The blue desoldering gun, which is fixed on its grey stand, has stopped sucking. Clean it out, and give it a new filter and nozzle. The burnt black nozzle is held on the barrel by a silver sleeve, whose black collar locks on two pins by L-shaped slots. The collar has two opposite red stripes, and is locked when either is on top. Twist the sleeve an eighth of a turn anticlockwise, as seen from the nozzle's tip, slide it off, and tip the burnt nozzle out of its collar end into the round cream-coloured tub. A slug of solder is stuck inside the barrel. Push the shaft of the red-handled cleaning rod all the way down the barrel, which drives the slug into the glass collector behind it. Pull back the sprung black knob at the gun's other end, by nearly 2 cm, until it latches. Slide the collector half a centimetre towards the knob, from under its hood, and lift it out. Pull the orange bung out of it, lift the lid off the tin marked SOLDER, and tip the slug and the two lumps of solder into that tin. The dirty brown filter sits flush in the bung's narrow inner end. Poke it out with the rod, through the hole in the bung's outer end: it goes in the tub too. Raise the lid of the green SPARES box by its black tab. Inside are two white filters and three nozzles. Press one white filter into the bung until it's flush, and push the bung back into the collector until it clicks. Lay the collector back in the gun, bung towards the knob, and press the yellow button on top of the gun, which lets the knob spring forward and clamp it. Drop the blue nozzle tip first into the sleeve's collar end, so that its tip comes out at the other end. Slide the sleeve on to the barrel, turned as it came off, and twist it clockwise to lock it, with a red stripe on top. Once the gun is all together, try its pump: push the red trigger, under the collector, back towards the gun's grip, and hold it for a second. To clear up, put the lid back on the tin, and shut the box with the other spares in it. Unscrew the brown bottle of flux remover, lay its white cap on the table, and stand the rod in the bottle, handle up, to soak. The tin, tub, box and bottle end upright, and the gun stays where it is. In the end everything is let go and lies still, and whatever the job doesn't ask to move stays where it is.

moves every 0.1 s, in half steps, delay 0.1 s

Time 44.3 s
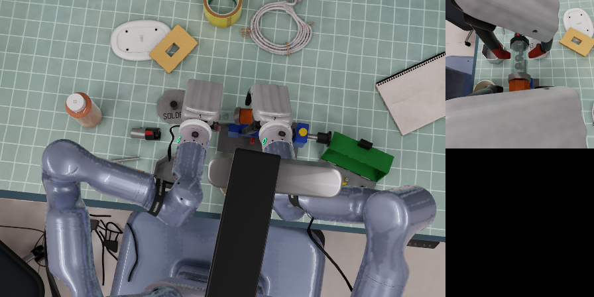C579 R514791323448586499511508599040e565698265 L497794325537593494510502599031e434724287

R500502500500500500474
R500500500500500500474
R500500500500500500474
hold
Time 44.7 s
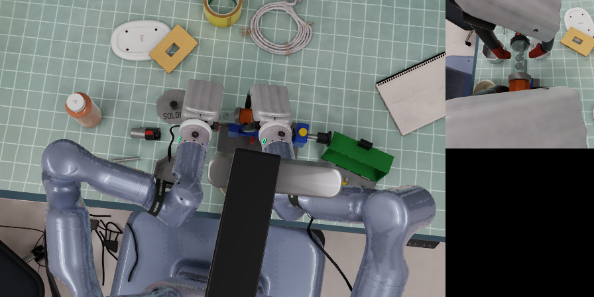C579 R513791323448586499511508599031e565699265 L497794325537593494510502599031e434724287

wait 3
R508500499
R516498498
R522498498
R524496499 L496500500
R548496497
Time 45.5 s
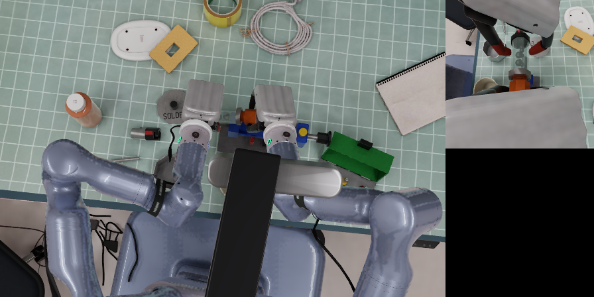C579 R516791322448586499511508599031e568698264 L497794325537593494510502599031e434724287

R570496492
R588498493
R589496490
R587496491
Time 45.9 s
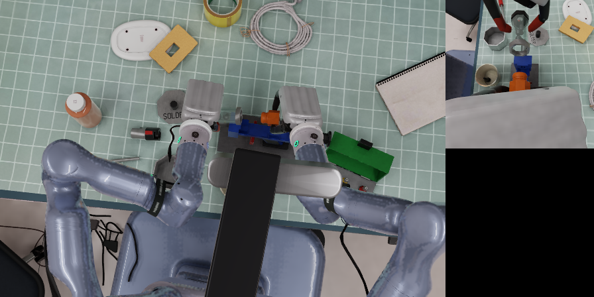C579 R533790321448586499511508599031e579695257 L497794325537593494510502599031e434724287

R580496491
R565496491
R557498492
R530500495
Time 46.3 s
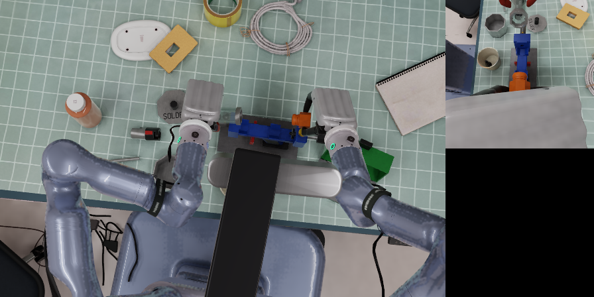C579 R546789319448586499511508599031e588694250 L497794325537593494510502599031e434724287

R510500499
hold
hold
hold
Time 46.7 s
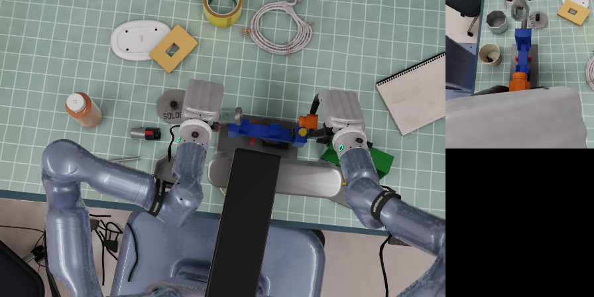C579 R548789319448586498511508599031e590693248 L497794325537593494510502599031e432724287

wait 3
L468526501504516502490
L436550503509530505490
L417566495509534509490
L426562488511538507490
L431560473511540507490
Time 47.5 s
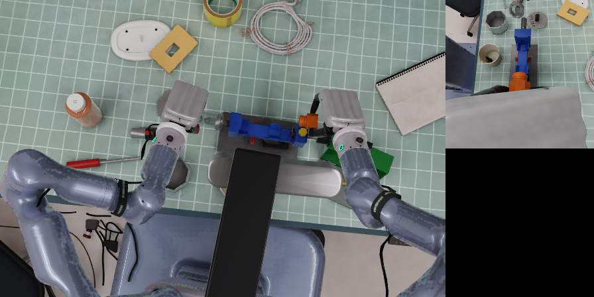C579 R548789319448586498511508599031e590693248 L485803325533594493530496595031e416727281

L432560465511540507490
L438554464513538505490
L440550468513534505490
L449544473511530505490
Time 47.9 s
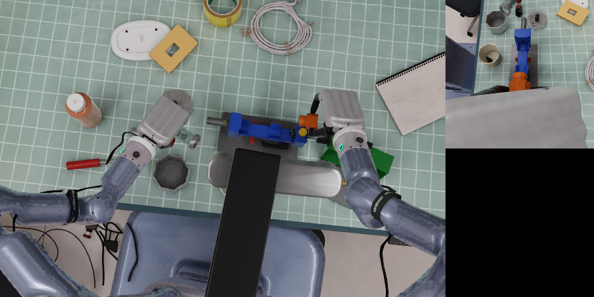C579 R548789319448586498511508599031e590693248 L472814319529596494555489582031e397732268

L451540479511526505490
L458532484511522505490
L462530486509520505490
L468526487508520503490
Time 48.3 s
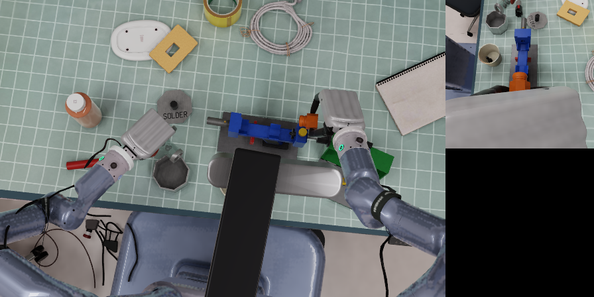C579 R548789319448586498511508599031e590693248 L464821314527596495569484571031e390736257

L467526490511520505490
L479514494506512503490
L496504500
L504498502
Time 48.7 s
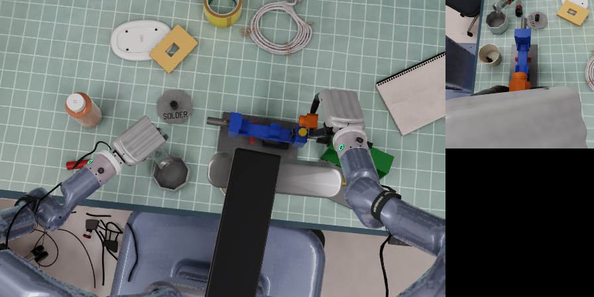C579 R548789319448586498511508599031e590693248 L458825312525597496576483563031e389736257

hold
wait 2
L504494502513506511490
L508490501524512521490
L512488497522510522490
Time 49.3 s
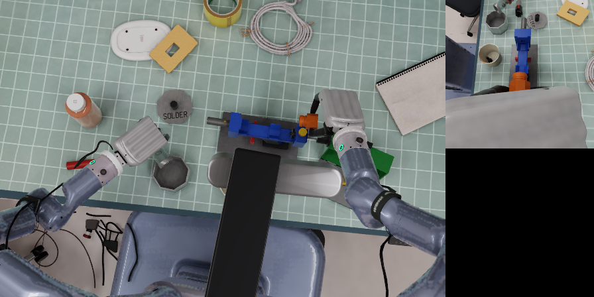C579 R548789319448586498511508599031e590693248 L459824313518598503580483558031e389736256

L512490497522510522490
L513490495522510522490
L513492495522512522490
L515492492520512520490
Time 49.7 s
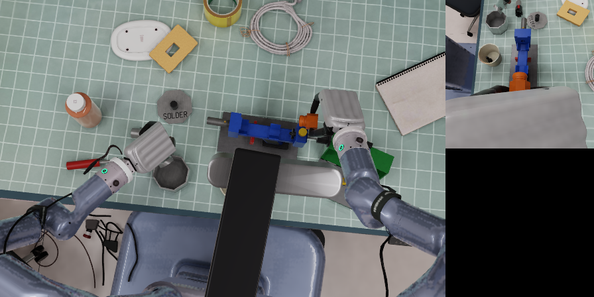C579 R548789319448586498511508599031e590693248 L460822313500598522587489548031e388738253

L513492493522512522490
L515494490522510522490
L517496490520510522490
L517498488518510518490
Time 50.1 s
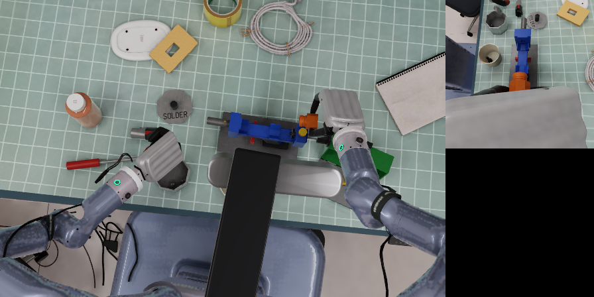C579 R548789319448586498511508599031e590693248 L463820312485590541593498538031e388742251

L515498488518510516490
L511500489516508514490
L511500491511506513490
L505502493505502508490
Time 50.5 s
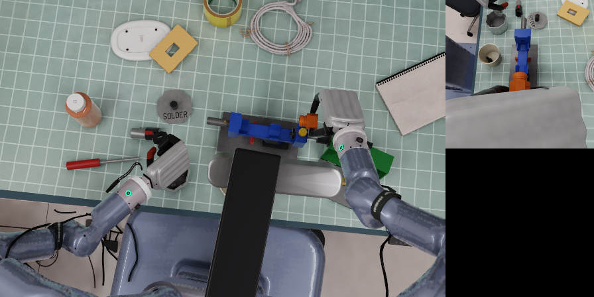C579 R548789319448586498511508599031e590693248 L465819311477580555595506531031e389745250

L504502496e499508490
hold
hold
hold
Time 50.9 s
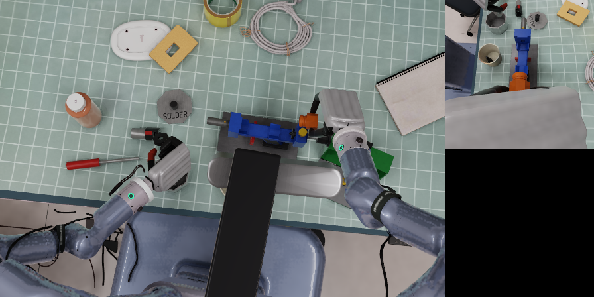C579 R548789319448586498511508599031e590693248 L465819310476580556595507531031e389746250

hold
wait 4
L511462525485494490490
L520424550468486479490
L537410560467480477490
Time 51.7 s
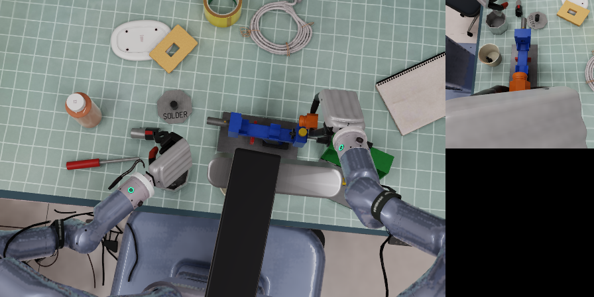C579 R548789319448586499511508599031e590693248 L467815313478586547594505534031e390742253

L547428547470476481490
L562448534474470483490
L570458531476466484490
L585466523474462485490
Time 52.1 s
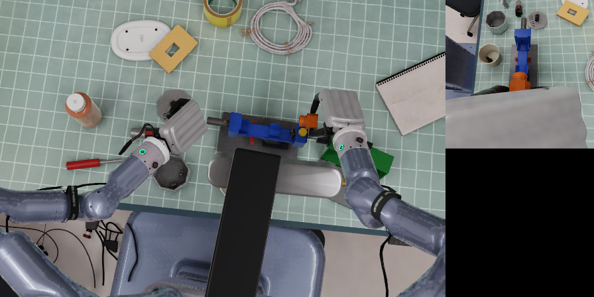C579 R548789319448586499511508599031e590693248 L477802322485596523586501551031e401726271

L597470524476458484490
L603474521476456484490
L603476519476454484490e643478543
L594484512480456484490e630490526
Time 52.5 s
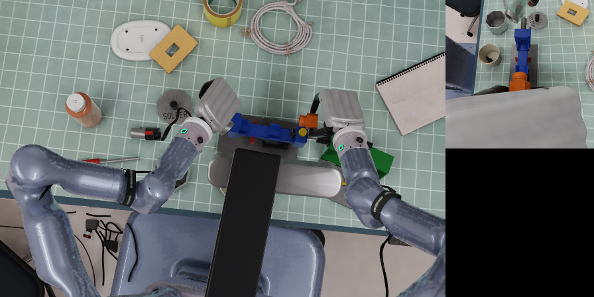C579 R548789319448586499511508599031e590693248 L497796327492600501566504575031e425722285

L585490509486458485490
L580514493494454479490
L582528479501450474490
L557552466510458479490
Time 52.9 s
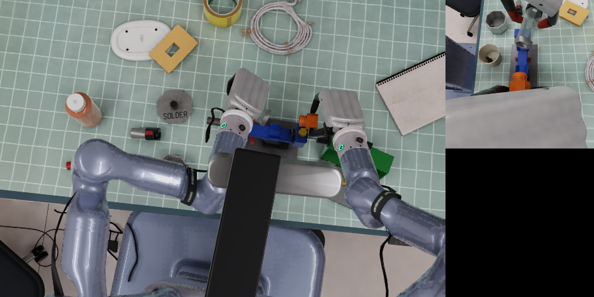C579 R548789319448586499511508599031e590693248 L515796328510599494538502593031e450725287

L538562462518464482490
L513562472513480493490
L505550487506494499490
L496538502
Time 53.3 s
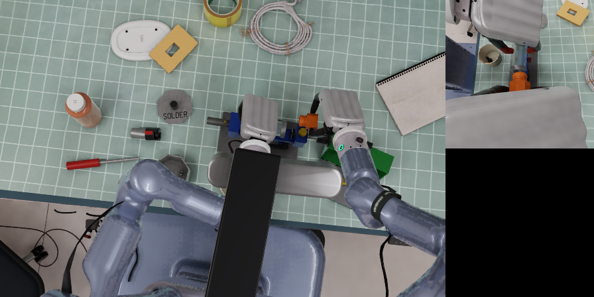C579 R548789319448586499511508599031e590693248 L523807321522598505518491598031e466739281

L498536502
L498532500e511504493
L498526502e513498495
L498514502
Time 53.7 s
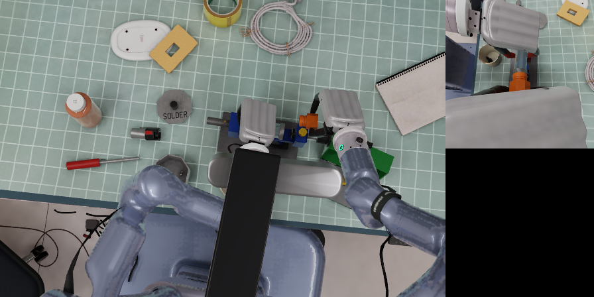C579 R548789319448586499511508599031e590693248 L522814321522597505517491598031e468743279

L498504502
hold
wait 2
L500498500500500502525
L500498500500500502525
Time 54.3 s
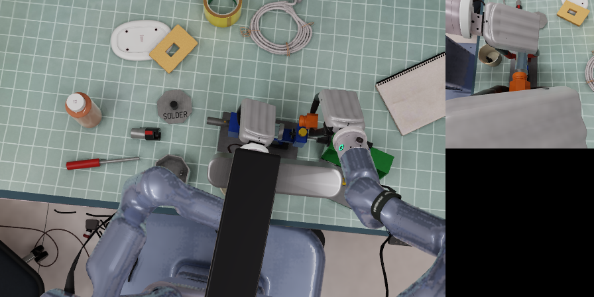C579 R548789319448586499511508599031e590693248 L522815321521598506517491598031e469743279

L500498502500500500518
L498498502500500500505
hold
hold
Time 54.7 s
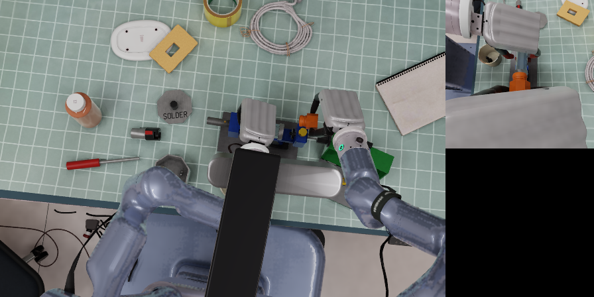C579 R548789319448586499511508599031e590693248 L522815322521598506517490598046e469742279

hold
L490468497
L481438496
L458440499505508487500
L437458493508516479500
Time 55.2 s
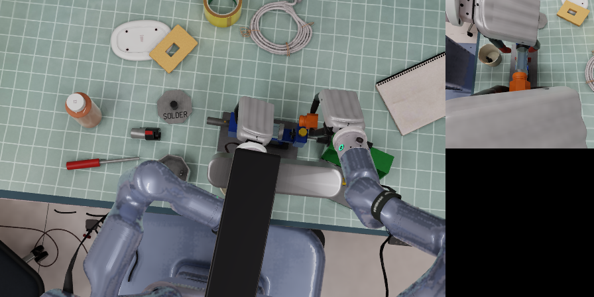C579 R548789319448586499511508599031e590693248 L520807321523597506519490598046e464738282

L406482490512522477496
L398492489515528470500
L386510484510524477500
L385516482508520481500
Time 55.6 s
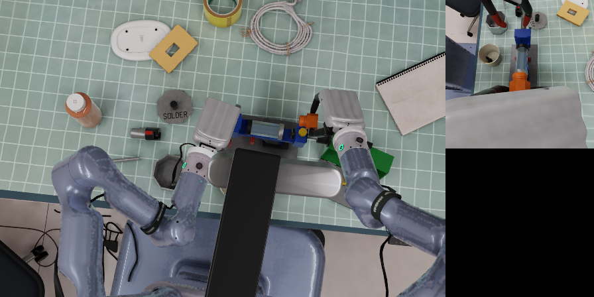C579 R548789319448586499511508599031e590693248 L499803319547588508531475592046e435736285

L392522484506512485500
L396528483505506491500
L402530484501502494500
L400534487502500496500
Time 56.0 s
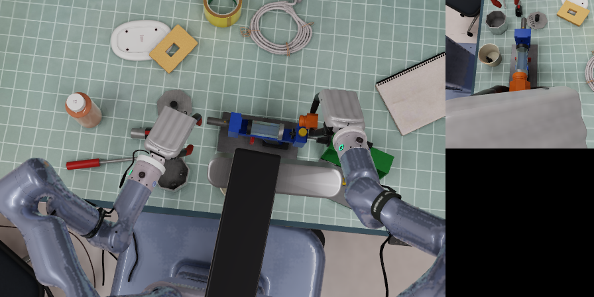C579 R548789319448586499511508599031e590693248 L481807316556582508534469589046e415737280

L398538487500496498494
L396540485498494498494
L398538485496492496500
L396538485494490497500
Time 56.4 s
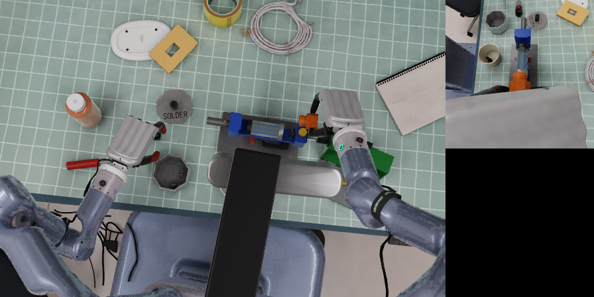C579 R548789319448586499511508599031e590693248 L461814313560580509529468590042e403738272

L398538485490486497500
L398540485488484497500
L400538485483482496500
L398540485481480496500
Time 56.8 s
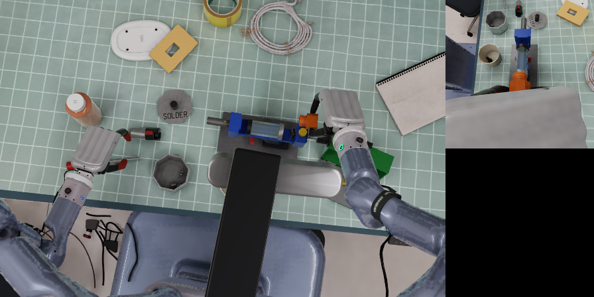C579 R548789319448586499511508599031e590693248 L440822310562578509517475595042e396739265

L396540487481478496500e472494465
L396540487479476496500e474494467
L406534488481478494500
L412532489483480496500
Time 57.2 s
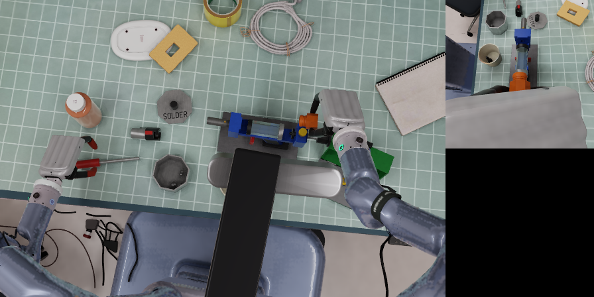C579 R548789319448586499511508599031e590693248 L420829307565575508500489599042e391738259

L424530490486484498500
L437524491488486497500
L465514494492494501500
L488506497
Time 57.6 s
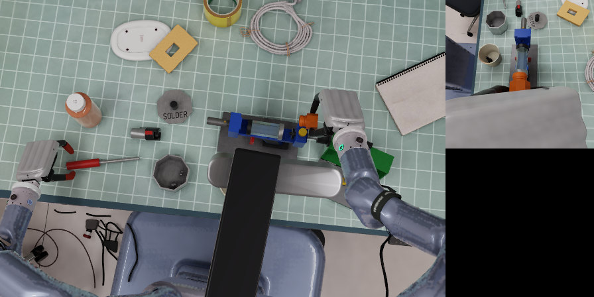C579 R548789319448586499511508599031e590693248 L406835305567574508489499599042e389738256

hold
hold
hold
L508510501
L518520502
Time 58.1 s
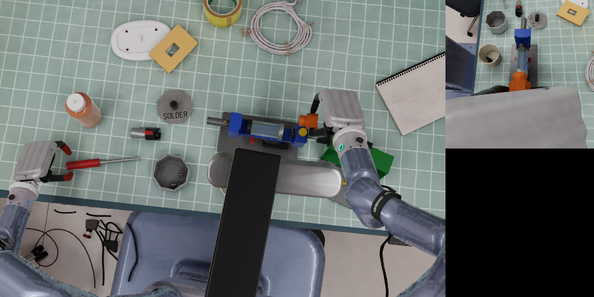C579 R548789319448586499511508599031e590693248 L405836305566575508489500599042e390739256

L525526503500498498494
L525524505502498498494
L523522504
L520520502
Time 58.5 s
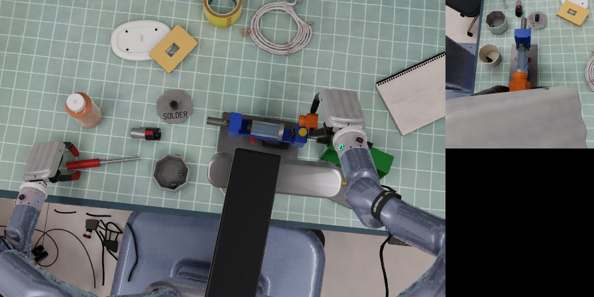C579 R548789319448586499511508599031e590693248 L409840306566575508489499599036e391742256

L514516502
L512514503
L506508501500498500465
L504504500500500498465
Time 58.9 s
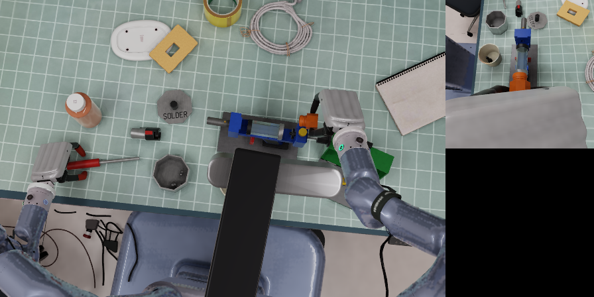C579 R548789319448586499511508599031e590693248 L412843306566575508488499599019e392746256

L502500500500500498484
L502500500500500500484
L502500500500500500484
L500500500
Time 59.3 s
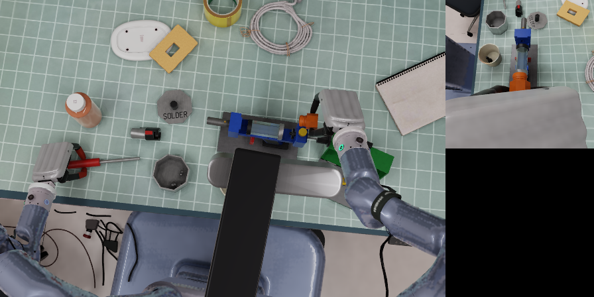C579 R548789319448586499511508599031e588692248 L413843306566574508489499599019e393746256

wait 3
R462490486492492483490
R427478474486482463490
R398468473487470457490
R409474474489468457490
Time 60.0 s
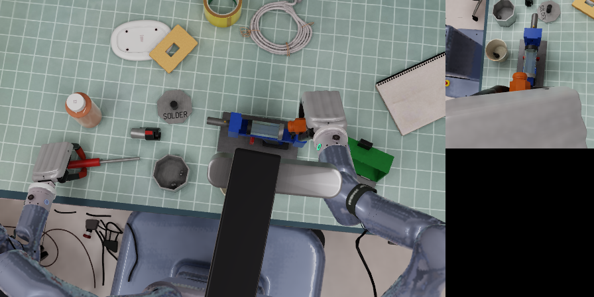C579 R540787315466593488503514599031e577686251 L412843306566574508489499599019e393746256

R430482481492464465490
R446488486495462470490
R465494490495464476490 L502472500
R469498491496462480490 L504442500
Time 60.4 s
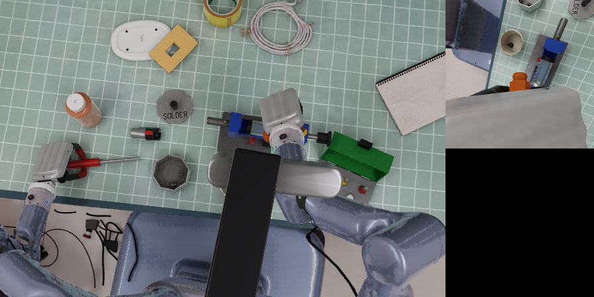C579 R527783312497598478480521596031e560680253 L413843306566574508488500599019e392745256

R477500494498460480490 L519422506515512504490
R477500494498454480490 L537418506525522507490
R477502496498452480490 L557418502529530507490
R479504496498454482490 L563418503533534508490
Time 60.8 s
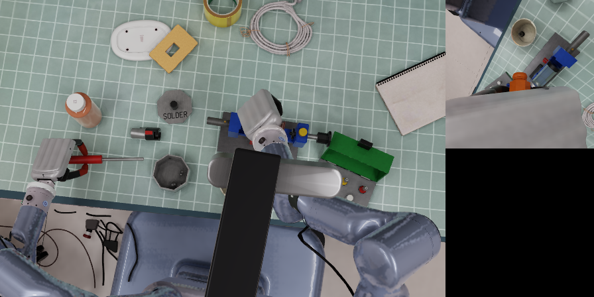C579 R522783311523595480451529582031e557680253 L420826306564576510502485599019e390737258

R477510492498454482490 L565420507537532510490
R477516488500454484490 L565424507538530512490
R474526487500452484490 L572428510536528514490
R478534482502450482490 L574432516536526516490
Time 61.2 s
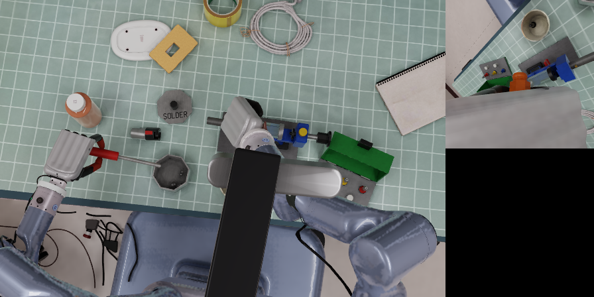C579 R518785310539592490432536564031e556681254 L431812308560579516524464590019e391735259

R475548477502450484490 L579438522538522520490
R473556475504446485490 L583442527541518524490
R470568469504446485490 L589450523539516522490
R470574467505448487490 L587456521535514522490
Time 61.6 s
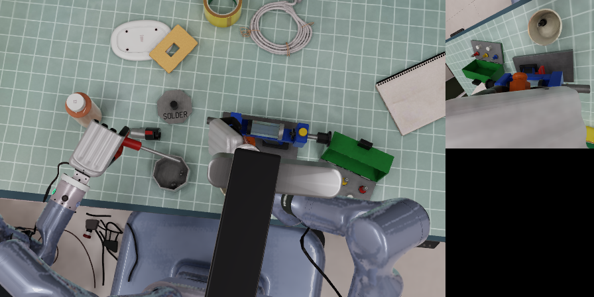C579 R512795306549586510417543536031e557687260 L447800312547582531545447571019e395734264

R468580465507448489490 L592462510527516525490
R470582465507448489490 L597464502523520530490
R470578465505450491490 L593476484513522531490e530474533
R473572471505456491490 L585486471503522530490e529466529
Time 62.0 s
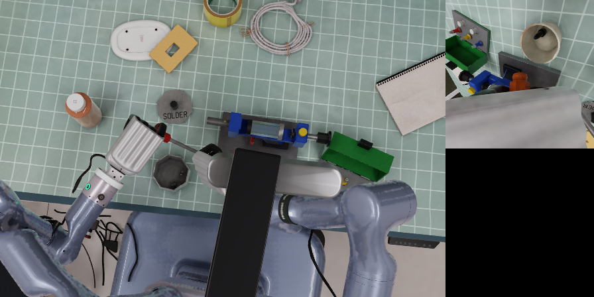C579 R506810299548581534413549506031e558702268 L465793314533584544566446553019e402733272

R479562476505464491490 L571490470499518526490
R482552478503468494490 L562492475499514524490
R491528489502484498490 L533496486497508512490
R500510496 L511496493
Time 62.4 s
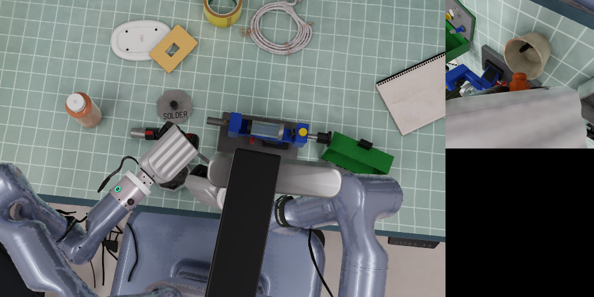C579 R501822295541577548417553486031e557713272 L478791309522588541580460544019e407728277

hold
hold
hold
L504506500
L508510499
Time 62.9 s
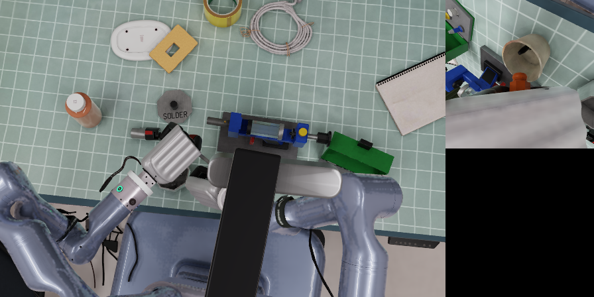C579 R502822295541577548417553486031e557714272 L479791309522589540580460544019e408727277

L508508499502500498490
L510506497
L510508497
L510508497
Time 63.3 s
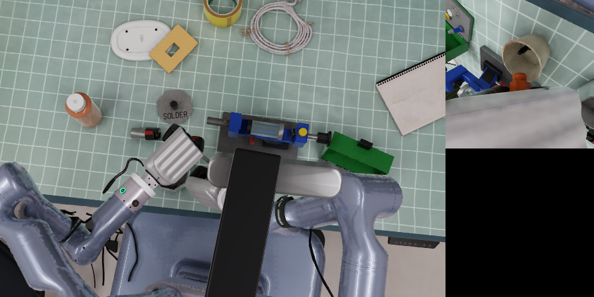C579 R502822295541577548417553486031e557714272 L480793308523588541580459544019e409730277

L506508497
L506510497
L508510497
L508508497
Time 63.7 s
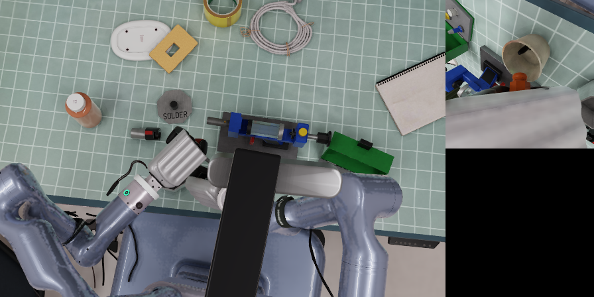C579 R501822295541577548417553486031e557714272 L482795307523588541580459544019e410733278

L508508497
L506508497
L506510497
L508510497
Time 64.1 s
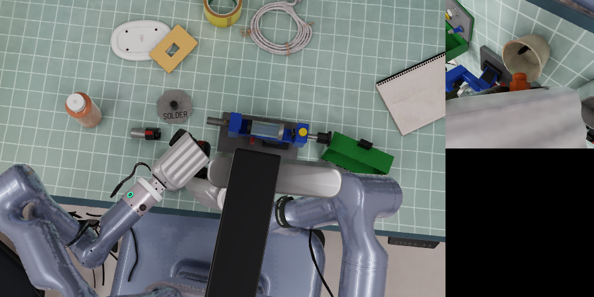C579 R501822295541577548417553486031e557714272 L483797306523588541580459544019e410736278

L508510497
L508510495
L506510497
L504506500
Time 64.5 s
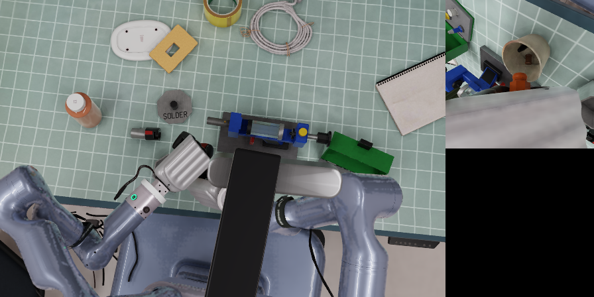C579 R502822295541577548417553486031e557714272 L485799305523588541580459544019e412739277

L504506500
L506506497
L504504498
hold
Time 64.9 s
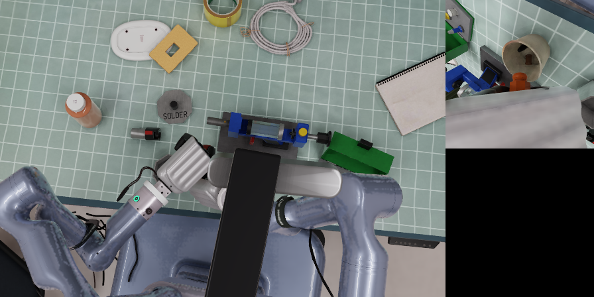C579 R502822295541577548417553486031e557714272 L486800305523588541580459544019e412740277

hold
hold
L485476512
L468454522
L461444526
